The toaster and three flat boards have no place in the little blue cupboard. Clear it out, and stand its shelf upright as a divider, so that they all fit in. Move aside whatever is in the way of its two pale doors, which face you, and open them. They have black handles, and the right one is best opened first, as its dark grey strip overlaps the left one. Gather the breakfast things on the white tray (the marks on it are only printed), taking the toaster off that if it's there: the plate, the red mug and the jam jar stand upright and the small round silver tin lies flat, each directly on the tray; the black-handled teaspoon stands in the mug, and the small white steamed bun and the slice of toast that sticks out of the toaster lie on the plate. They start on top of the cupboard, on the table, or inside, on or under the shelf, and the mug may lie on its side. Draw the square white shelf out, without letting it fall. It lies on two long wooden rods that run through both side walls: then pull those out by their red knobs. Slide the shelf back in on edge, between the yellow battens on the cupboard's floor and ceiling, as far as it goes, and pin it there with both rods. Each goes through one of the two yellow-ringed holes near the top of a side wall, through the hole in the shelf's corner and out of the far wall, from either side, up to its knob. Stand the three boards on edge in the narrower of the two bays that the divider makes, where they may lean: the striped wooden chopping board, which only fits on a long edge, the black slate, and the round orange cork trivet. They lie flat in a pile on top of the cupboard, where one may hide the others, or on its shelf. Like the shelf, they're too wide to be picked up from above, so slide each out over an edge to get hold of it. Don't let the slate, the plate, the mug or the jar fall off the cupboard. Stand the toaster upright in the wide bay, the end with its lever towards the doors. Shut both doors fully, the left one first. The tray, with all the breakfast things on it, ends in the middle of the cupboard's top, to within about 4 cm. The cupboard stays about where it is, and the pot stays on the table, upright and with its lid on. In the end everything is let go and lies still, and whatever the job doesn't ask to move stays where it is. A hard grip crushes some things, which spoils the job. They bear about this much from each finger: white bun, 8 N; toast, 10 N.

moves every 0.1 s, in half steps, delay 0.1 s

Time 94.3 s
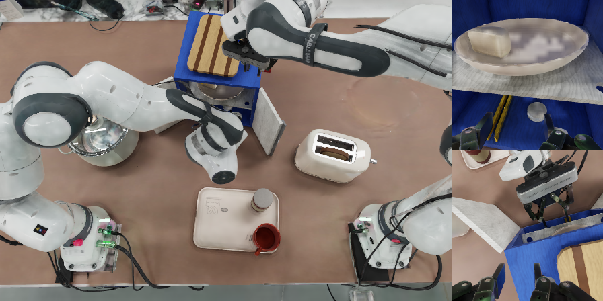C570 R522672384500600501408500538037e612600304 L499738381495547588600503504063e415619321

R491498566496488500500 L536544508504502494500
R491496560496486500500 L528530508504502494500
R491498554496488500500 L524524506504504494500
R491498548496488502500 L524522502504504494500
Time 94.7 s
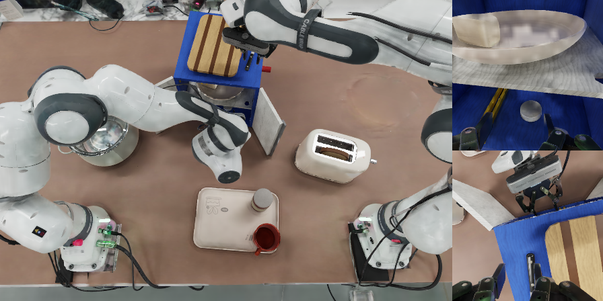C570 R521671393500600502407500536037e609604310 L500741384495546588600503505063e419624324

R494500540494490502500 L522524498502504496500
R496500530494490500500 L524526494502504496500
R498500520494490500500 L524528498502504496500
R498502510494490500500 L524532502502506496500
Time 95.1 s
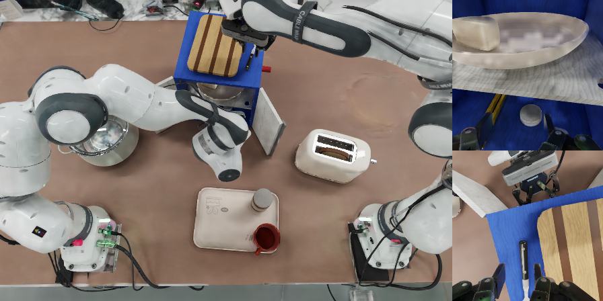C570 R520671398500600503406499535037e607607313 L500741385494546589600503505063e419625324

R500502504494492500500 L522534506502506496500
R502502502494492500500 L522536506500506496500
R502502502494492500500 L524536504500504496500
R502502502494492500500 L526532498500506494500
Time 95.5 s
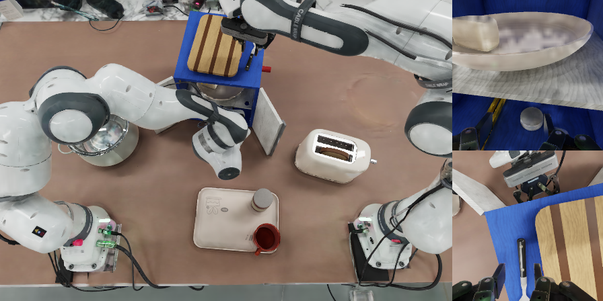C570 R520671398500600502406500534037e606608314 L500742387494545589600503505063e419626325

R500504502496494502500 L528530494498506494500
R498504502496496502500 L526528490498506494500
R496502498 L526528488498506496500
R494500494 L526528488498506496500
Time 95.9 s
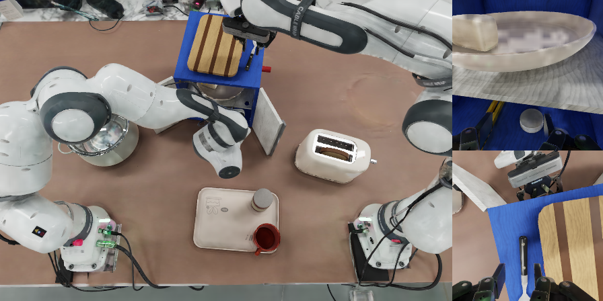C570 R521672399501600501405500532037e606608315 L500743388494545589600503506063e419627325

R494498494 L526528486498506496500
R496498494 L522526488500506496500
R498498494 L516520492
R500500496 L508510498
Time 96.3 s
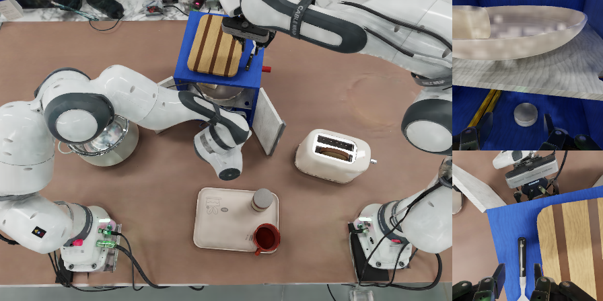C570 R520671399500600501405500531037e606609315 L503746386497545589600501503063e420628326

hold
L500494504
L498492502
R500500496 L498494500
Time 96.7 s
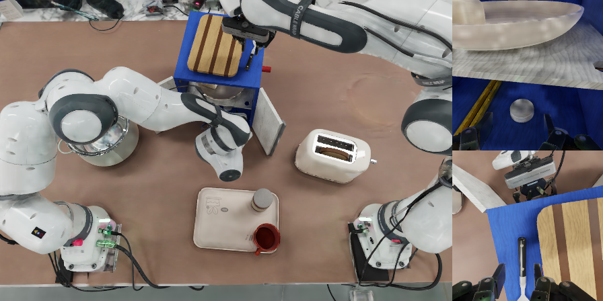C570 R520671399500600500405500531037e606609315 L504747387497545589600501503063e421629326

L496494498
L496494498
L496494498
L496494498
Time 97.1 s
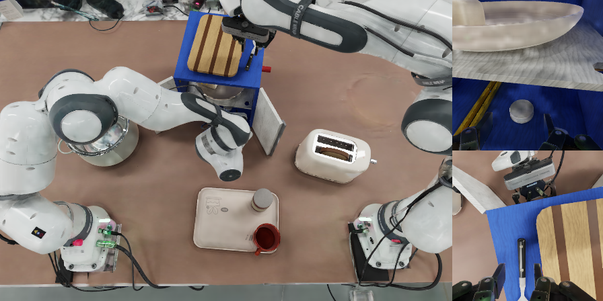C570 R520671398500600500405500532037e606609315 L504747387497545589600501503063e421629326

L496494498
L496494498
L496494498
L496494498
L496496498
L496498498
L496498498
hold
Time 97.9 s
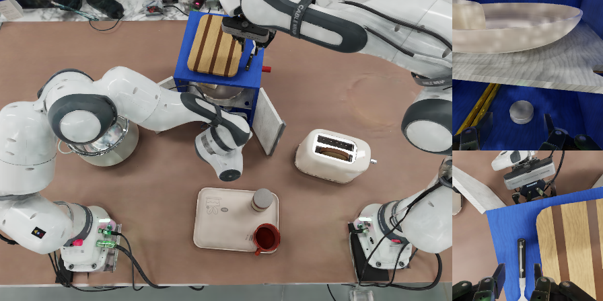C570 R520671398500600500405500532037e606609315 L503746386498545589600501502063e421629326

hold
hold
hold
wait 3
L498512516
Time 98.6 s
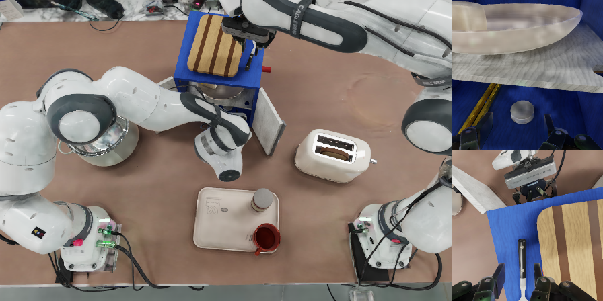C570 R520672398500600500405500532037e606609315 L503746386498545589600501502063e421628326

L500520530
L500528542
L505530548
L512528540
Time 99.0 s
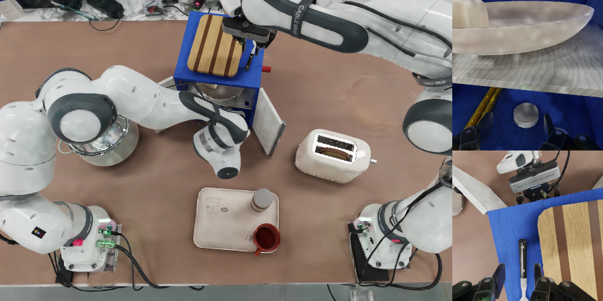C570 R520671398500600500405500532037e606608315 L501747390497545589600501502063e420629326

L516532534
L518534530
L520536526
L520536526
